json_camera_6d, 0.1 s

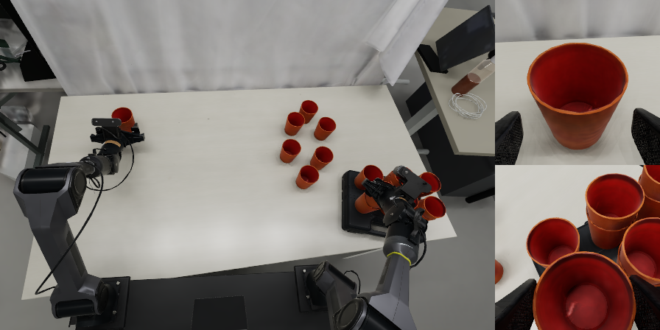R 400 79 755, 31 -18 93, 79 60 -15, 68. L -436 -133 918, -14 -60 79, 99 -4 14, 82. Camera 865, 11 -43 -90
{"right": {"position": [0.400, 0.079, 0.755], "rotation": [0.531, -0.783, -0.325, 0.789, 0.596, -0.147], "gripper": 0.068}, "left": {"position": [-0.436, -0.133, 0.918], "rotation": [0.056, -0.800, -0.598, 0.989, -0.038, 0.142], "gripper": 0.082}}

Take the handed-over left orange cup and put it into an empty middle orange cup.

{"right": {"position": [0.398, 0.088, 0.776], "rotation": [0.529, -0.781, -0.332, 0.789, 0.596, -0.147], "gripper": 0.027}, "left": {"position": [-0.439, -0.145, 0.941], "rotation": [0.053, -0.811, -0.582, 0.989, -0.038, 0.142], "gripper": 0.082}}
